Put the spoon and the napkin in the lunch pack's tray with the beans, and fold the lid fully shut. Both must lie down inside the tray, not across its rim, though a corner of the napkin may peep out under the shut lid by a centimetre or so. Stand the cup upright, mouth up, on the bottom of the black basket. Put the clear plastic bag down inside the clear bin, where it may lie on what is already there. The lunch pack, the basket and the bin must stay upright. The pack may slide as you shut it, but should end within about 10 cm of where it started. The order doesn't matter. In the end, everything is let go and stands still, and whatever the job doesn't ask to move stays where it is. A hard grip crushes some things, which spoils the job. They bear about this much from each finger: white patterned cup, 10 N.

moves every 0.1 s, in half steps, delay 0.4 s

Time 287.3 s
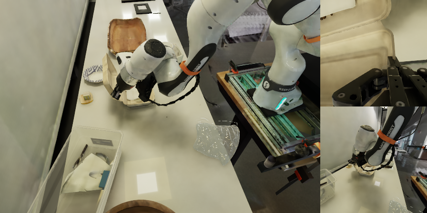C549 R448646399439577521477509403003e569530373

R513508485494500506498
R509508484
R509508484
R507508483
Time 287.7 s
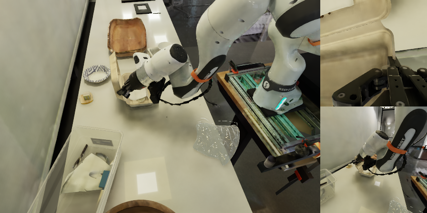C549 R453645399430569519477503403003e571532367

R508508482
R507508483
R508508486
R505506491
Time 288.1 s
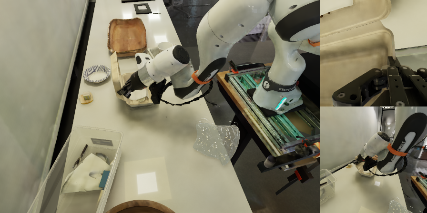C549 R453645399429568519476502403003e571533365

R503506495
R501504498
hold
hold
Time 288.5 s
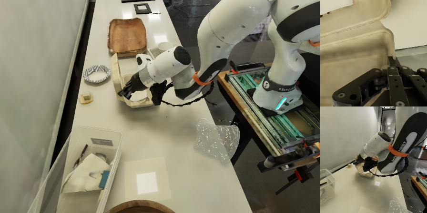C549 R454645397429568518476501403003e571534365

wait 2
R498500499500498500524
R497500501500498500524
R499500502500500500521
R499500502500500500511
